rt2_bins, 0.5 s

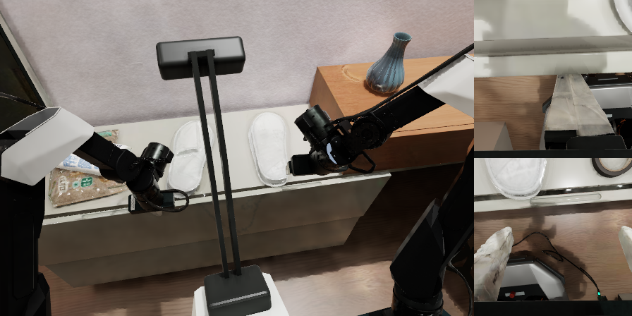R 283 -247 404, 46 -6 -88, -12 -99 0, 97. L 326 139 278, 18 -2 -98, -8 -100 1, 0. Camera -119 29 987, 63 -14 -77, -22 -97 0

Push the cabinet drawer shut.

0 128 128 128 127 128 129 7 128 128 127 129 128 129 255
